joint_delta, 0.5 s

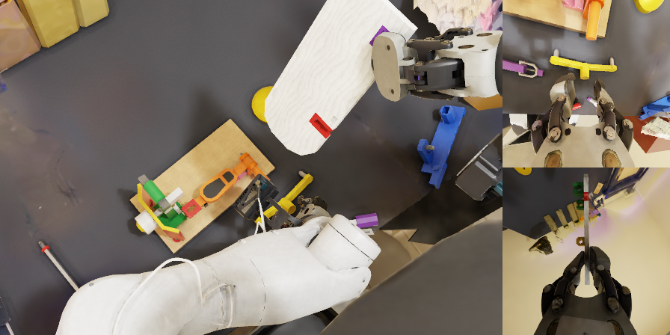R joints 109 -15 -50 -132 -112 -54 -43, 330 -186 531, 66 44 -61, -11 85 51, 8. L joints 1 -100 28 -92 -117 38 59, 312 -119 47, 44 -12 -89, 26 -93 25, 32. Camera 208 46 1001, 22 -15 -96, -56 -83 0

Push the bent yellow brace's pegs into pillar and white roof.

R500500500500500500500492 L514490515527523493487499
